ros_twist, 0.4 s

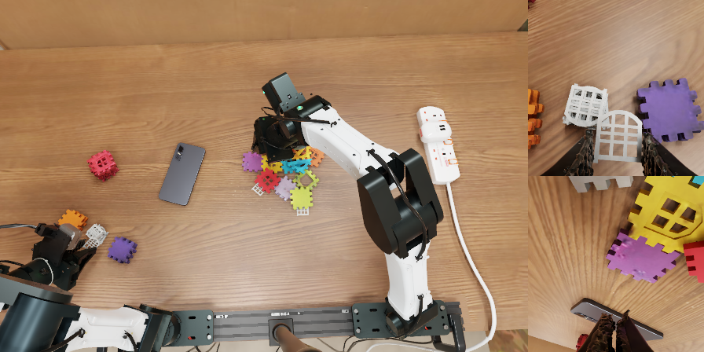R 395 41 74, 6 50 -86, -95 -23 -20, 0. L 174 431 64, 52 -41 -75, -56 -83 7, 27. Camera 33 32 908, 33 0 -94, -4 -100 -1

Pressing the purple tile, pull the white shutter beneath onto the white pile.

right_twist: {linear: {x: 0.000, y: 0.000, z: 0.000}, angular: {x: 0.00, y: 0.00, z: 0.00}}
right_gripper: {position: 0.000}
left_twist: {linear: {x: -0.010, y: 0.010, z: -0.021}, angular: {x: -0.01, y: 0.00, z: 0.04}}
left_gripper: {position: 0.023}
